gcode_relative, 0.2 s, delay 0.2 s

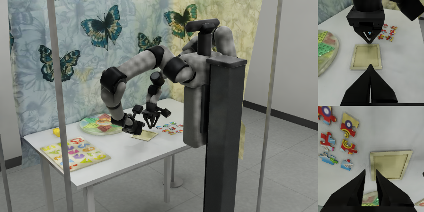R 325 21 37, 0 1 -100, -31 95 1, 26. L 279 129 54, 29 -77 -57, -94 -35 -1, 0. Camera -1113 1165 818, 72 -60 -34, -64 -77 0

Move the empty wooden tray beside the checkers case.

T1 G91 G1 X2.1 Y3.5 Z-2.0 A-0.2 B0.0 C0.5 S25.4
